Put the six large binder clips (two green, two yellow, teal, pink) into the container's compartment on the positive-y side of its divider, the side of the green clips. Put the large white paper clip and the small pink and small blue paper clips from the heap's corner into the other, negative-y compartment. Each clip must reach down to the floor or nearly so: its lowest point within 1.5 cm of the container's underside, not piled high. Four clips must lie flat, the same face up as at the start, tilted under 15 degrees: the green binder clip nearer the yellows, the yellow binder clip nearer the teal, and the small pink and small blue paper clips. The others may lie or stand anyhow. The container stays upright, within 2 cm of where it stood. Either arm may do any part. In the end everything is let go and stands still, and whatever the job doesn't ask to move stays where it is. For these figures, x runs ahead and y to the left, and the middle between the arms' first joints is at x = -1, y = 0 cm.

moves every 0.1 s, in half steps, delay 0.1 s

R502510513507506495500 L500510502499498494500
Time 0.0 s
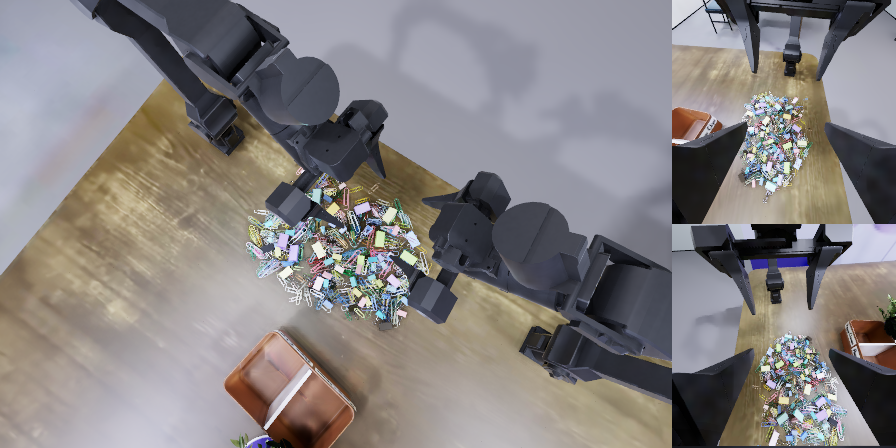C578 R506619279560564452436502423087 L521622269437566540552498585087

R504520523514512488500 L499522504498496487500
R500544551532526484460 L499544506494492477460
R496560573545536480460 L499558508492488468460
R484580597559546487460 L496578509487484459470
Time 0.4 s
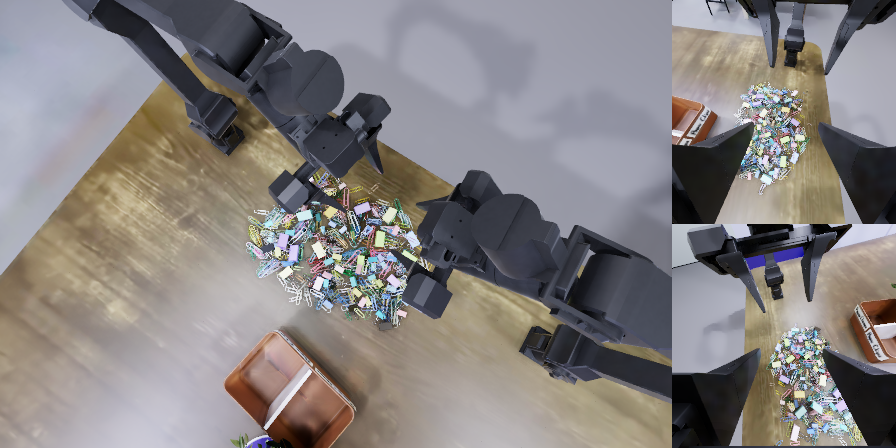C578 R507626286559567455428518433061 L522628270444574537548494587062

R473594611568552497471 L496588511486482455492
R462604615569556511492 L497598514485480450510
R456608614568556519500 L497602514483478450500
R451608597557544531505 L498600512480478454500
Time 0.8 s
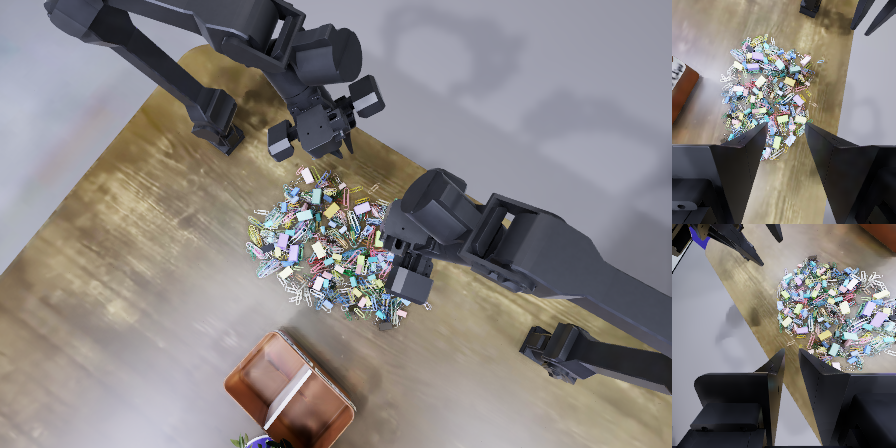C578 R500644308542585469410537478018 L522646272467592522533490594041

R450608582549534540500 L500598512480478455500
R453600556539516542500 L498588510480480464500
R454590540531506540500 L498580510483482470500
R467572524521498530500 L499562506489488482500
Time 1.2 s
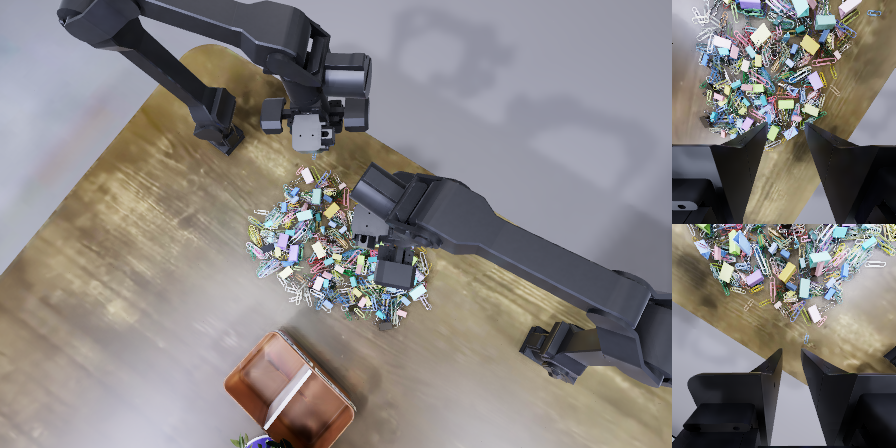C578 R490665323513599492401513506021 L522665274493600505517496598041

R477558516514500521500 L499550504494494489500
R490534508506500509500 L500526502
R498516502 L500512500
R500504500
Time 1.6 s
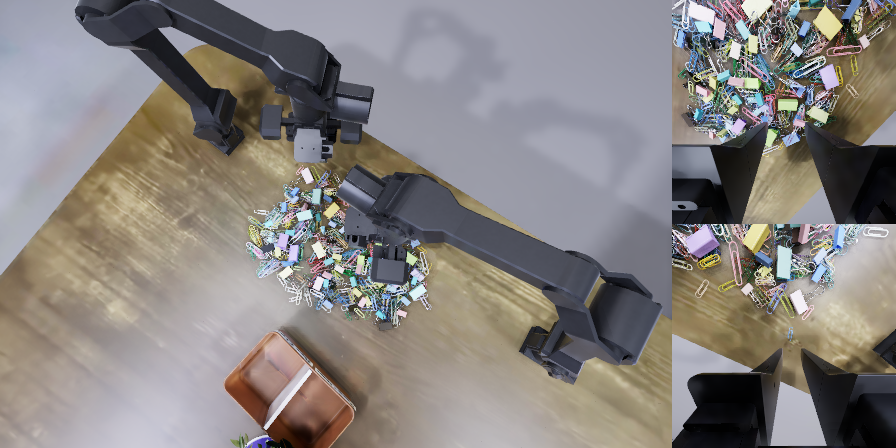C578 R486675326500600501400500506021 L522674275500600501513499599041

hold
hold
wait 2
L496510501
L493522505
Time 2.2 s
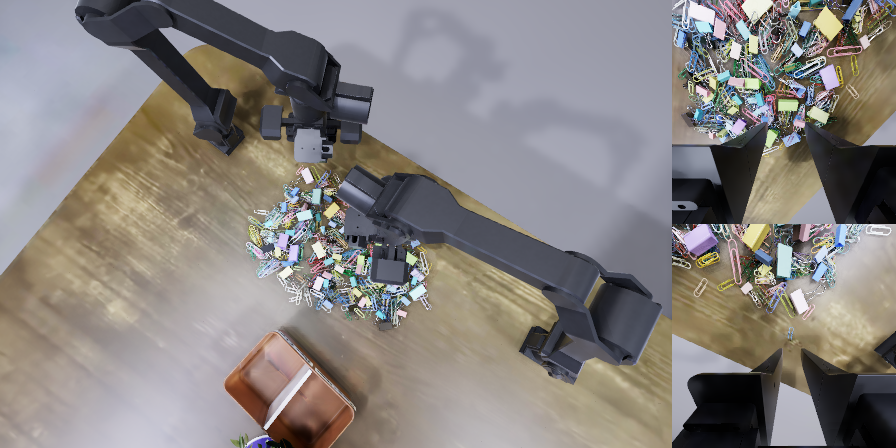C578 R486675326500600501400500506021 L522674275500600501513499599041

L489536506
L486544508500502502500
L491548504
L495546503
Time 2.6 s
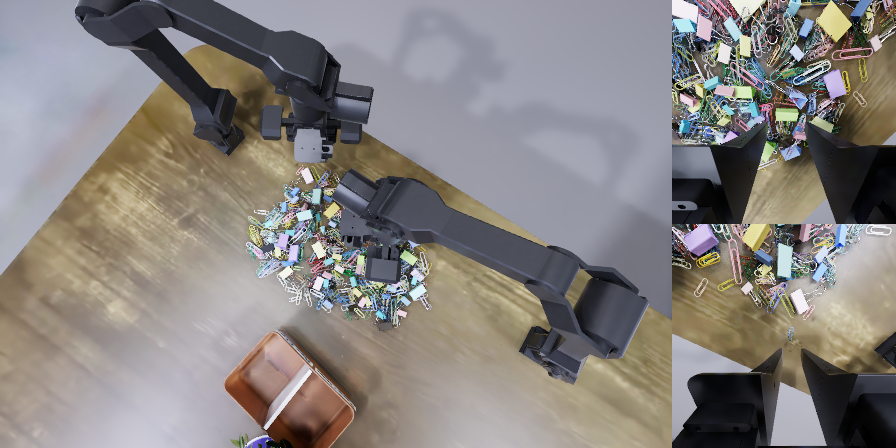C578 R486675326500600501400500506021 L520681276499600501513499599041

L498534502
L500526502
L500516498
L500510498
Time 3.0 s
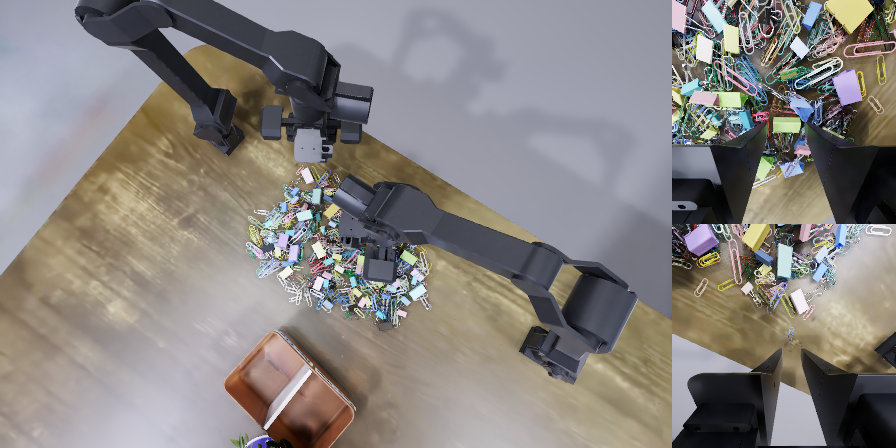C578 R486675326500600501400500506021 L520687276499600501513499599041

L500504498498502498482
L500502500500502500482
L498500500500500500492
L500500500500500500495
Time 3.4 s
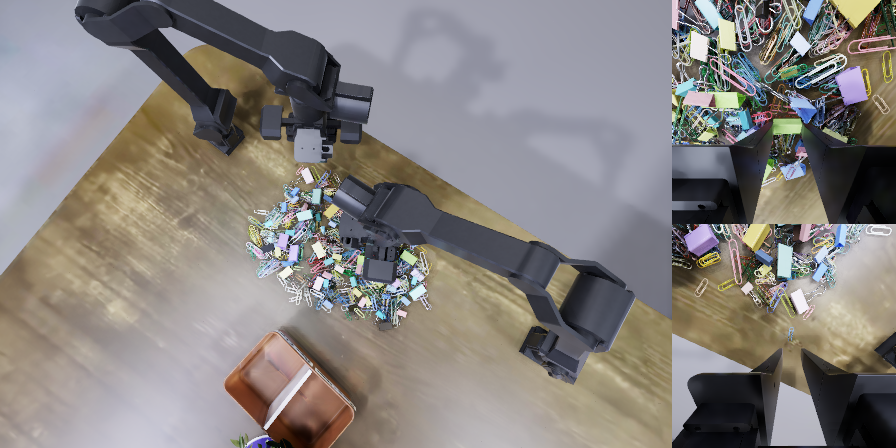C578 R486675326500600501400500506021 L520688276499600501514499599029

L498500502500500500495
L500500500500500500495
L500500500500500500505
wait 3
L502488500
L502476500
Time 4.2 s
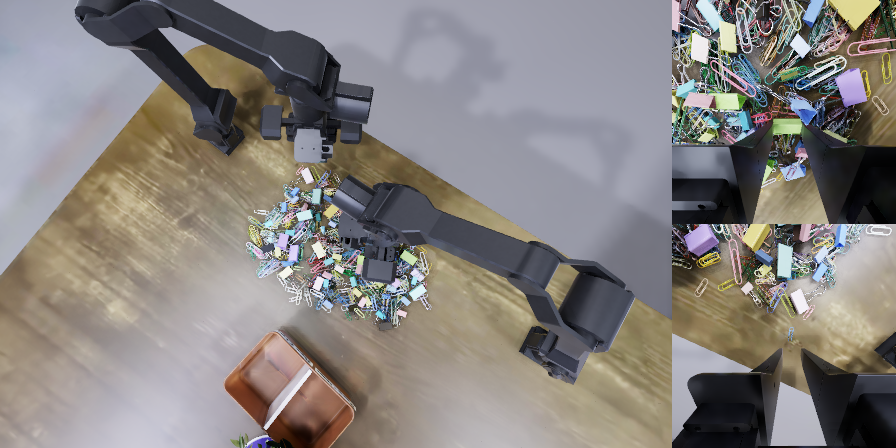C578 R486675326500600501400500506021 L520688276499600501514499599029

L500450500
L500434498
L498418487500510500500
L495414475498518500500
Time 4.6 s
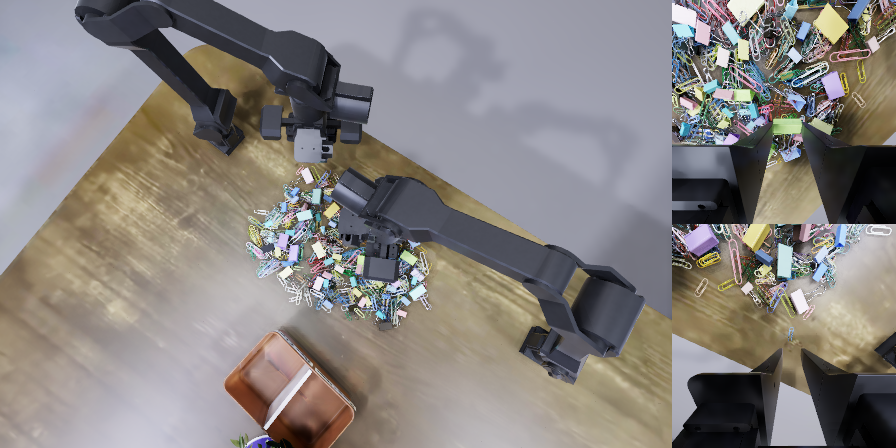C578 R486675326500600501400500506021 L520678276499600501515499599029

L488416457498534500500
L484420444496544499500
L477440430496556497500
L474454422497564495500
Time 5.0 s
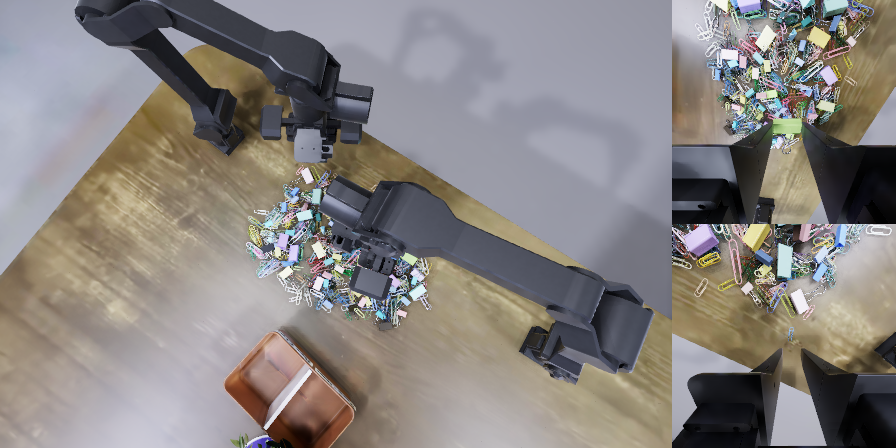C578 R486675326500600501400500506021 L516660265501600500543499590029

L470476411499572496500
L467492404497578495500
L464498400499582496500
L463498395499586496500
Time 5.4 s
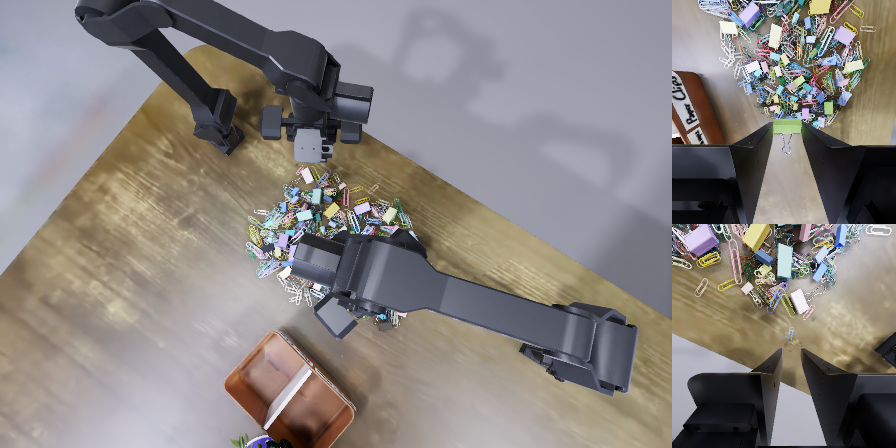C578 R486675326500600501400500506021 L509657246504600499583497556029

L463498393498588500500
L462498391499588504500
L463498395497586506500
L462498399495584503500
